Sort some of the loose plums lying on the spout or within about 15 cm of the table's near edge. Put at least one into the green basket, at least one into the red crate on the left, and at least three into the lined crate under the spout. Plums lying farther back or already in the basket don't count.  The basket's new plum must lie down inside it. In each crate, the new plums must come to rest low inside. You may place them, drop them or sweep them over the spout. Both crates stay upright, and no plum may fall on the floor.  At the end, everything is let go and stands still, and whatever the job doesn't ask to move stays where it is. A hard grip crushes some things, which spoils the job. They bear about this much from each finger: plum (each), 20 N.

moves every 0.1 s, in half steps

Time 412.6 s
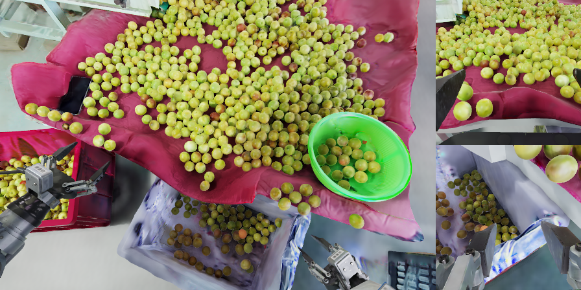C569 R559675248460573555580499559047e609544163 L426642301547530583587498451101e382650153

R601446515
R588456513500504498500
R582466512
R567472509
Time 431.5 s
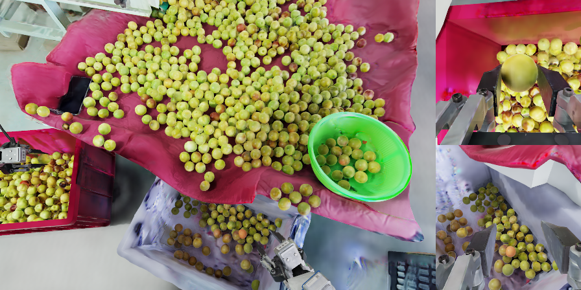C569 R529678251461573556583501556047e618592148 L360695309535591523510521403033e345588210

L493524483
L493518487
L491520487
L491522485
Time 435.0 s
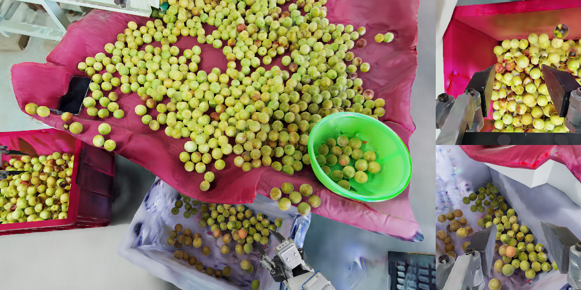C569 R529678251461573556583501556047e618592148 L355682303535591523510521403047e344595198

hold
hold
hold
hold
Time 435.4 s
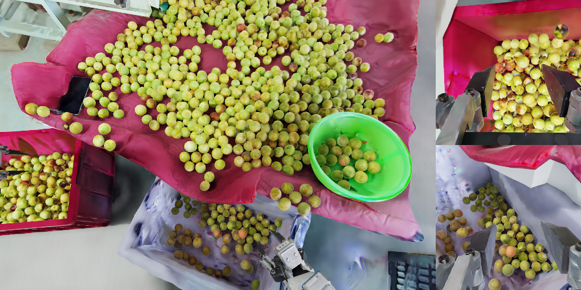C569 R529678251461573556583501556047e618592148 L355682303535591523510521403047e344595198

done
